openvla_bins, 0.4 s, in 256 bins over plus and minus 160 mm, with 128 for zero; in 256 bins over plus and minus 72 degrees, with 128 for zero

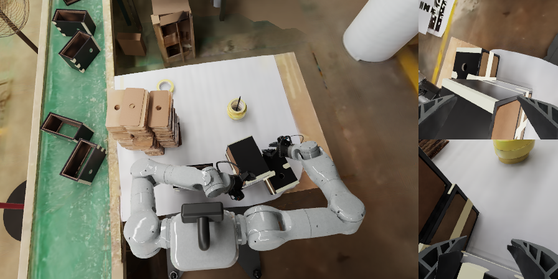R 316 50 1232, -57 -8 82, 74 -49 46, 55. L 177 202 1043, 66 17 73, -64 64 43, 77. Camera 1278, 0 -32 -95

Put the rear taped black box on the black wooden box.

143 162 116 128 129 130 179 165 149 147 145 127 140 249
